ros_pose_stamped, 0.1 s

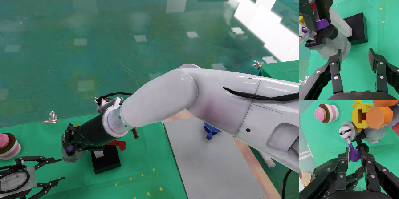R 514 95 232, 24 61 -76, -27 -71 -65, 22. L 471 140 174, 40 -63 -67, -90 -12 -43, 49. Camera 220 -48 763, 63 -19 -75, -20 -98 7
right_pose: {position: {x: 0.5140, y: 0.0949, z: 0.2322}, orientation: {x: -0.921, y: 0.172, z: -0.065, w: 0.343}}
right_gripper: {position: 0.0216}
left_pose: {position: {x: 0.4709, y: 0.1404, z: 0.1740}, orientation: {x: 0.633, y: -0.659, z: 0.399, w: 0.078}}
left_gripper: {position: 0.0491}

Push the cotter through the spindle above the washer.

right_pose: {position: {x: 0.5203, y: 0.0966, z: 0.2321}, orientation: {x: -0.920, y: 0.174, z: -0.063, w: 0.346}}
right_gripper: {position: 0.0169}
left_pose: {position: {x: 0.4710, y: 0.1405, z: 0.1741}, orientation: {x: 0.633, y: -0.659, z: 0.399, w: 0.079}}
left_gripper: {position: 0.0504}
